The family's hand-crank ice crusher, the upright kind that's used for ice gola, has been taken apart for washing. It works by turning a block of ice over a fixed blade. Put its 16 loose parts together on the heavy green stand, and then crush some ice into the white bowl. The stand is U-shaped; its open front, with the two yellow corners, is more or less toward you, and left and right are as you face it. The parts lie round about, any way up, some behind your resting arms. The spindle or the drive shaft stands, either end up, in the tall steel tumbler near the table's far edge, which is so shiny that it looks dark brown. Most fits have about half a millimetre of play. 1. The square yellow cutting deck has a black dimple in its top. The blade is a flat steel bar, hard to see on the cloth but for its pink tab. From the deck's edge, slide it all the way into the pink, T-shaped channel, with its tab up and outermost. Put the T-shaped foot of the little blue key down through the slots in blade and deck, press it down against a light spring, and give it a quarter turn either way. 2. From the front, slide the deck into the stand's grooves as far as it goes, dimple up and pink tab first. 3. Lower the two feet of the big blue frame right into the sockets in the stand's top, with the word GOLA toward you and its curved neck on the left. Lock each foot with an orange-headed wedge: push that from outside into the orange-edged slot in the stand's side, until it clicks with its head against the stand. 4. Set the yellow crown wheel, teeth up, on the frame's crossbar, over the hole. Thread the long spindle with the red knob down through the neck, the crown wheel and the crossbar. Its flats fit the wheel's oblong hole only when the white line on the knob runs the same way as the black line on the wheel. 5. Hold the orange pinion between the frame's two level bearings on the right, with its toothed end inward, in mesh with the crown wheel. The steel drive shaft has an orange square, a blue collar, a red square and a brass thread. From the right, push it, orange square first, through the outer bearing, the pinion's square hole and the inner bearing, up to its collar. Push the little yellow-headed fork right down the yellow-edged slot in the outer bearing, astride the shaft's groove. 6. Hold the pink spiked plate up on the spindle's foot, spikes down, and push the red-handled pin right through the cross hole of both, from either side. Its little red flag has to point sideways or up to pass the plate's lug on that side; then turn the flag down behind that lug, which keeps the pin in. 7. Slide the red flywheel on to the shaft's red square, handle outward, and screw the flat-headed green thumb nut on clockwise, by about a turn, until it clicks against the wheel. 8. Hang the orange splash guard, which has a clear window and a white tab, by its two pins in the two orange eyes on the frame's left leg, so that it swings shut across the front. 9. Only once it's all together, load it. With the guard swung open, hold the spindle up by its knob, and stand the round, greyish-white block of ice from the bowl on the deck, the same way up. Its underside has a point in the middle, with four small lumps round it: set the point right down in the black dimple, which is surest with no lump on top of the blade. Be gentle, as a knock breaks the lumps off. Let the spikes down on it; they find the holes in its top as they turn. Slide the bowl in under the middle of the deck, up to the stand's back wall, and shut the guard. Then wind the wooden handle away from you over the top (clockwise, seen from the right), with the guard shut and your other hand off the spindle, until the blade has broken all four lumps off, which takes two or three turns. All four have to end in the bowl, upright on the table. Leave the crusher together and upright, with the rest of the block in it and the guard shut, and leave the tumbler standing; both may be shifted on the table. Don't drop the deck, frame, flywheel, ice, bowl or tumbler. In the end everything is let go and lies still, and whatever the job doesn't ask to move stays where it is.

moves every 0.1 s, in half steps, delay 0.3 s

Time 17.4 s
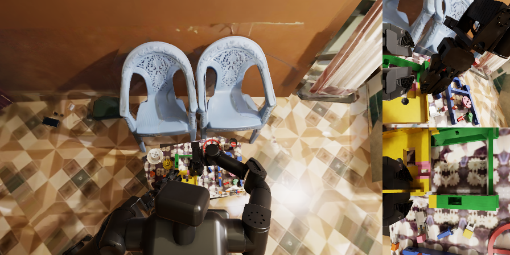C565 R503830322500598482600500503005e569741295 L479803318561543567533563429018e386742216

R499500513e497476523
R502500516
R499498517
R499500513
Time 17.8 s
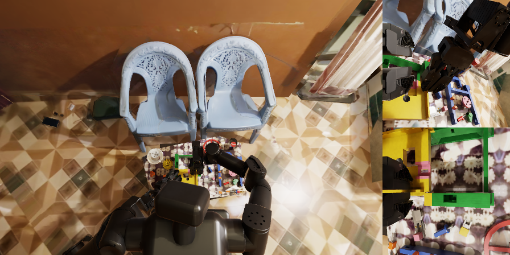C565 R503830324500598482600501503005e569739297 L479803318561543567533563429018e386742216

R498500514
R498500514e491482516
R499500513e492480518
R500500515
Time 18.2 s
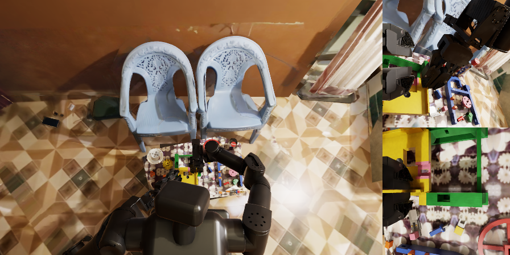C565 R503830327500598483600500503005e567736299 L479803318561543567533563429018e386742216

R501500513
R501500513
R499500513
R499500513
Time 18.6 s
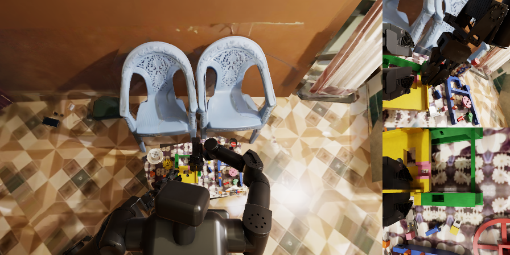C565 R503830329500598483600500503005e565734302 L479803318561543567533563429018e386742216

R499500513
R498500514
R498500514e487486512
R501500513e487486512
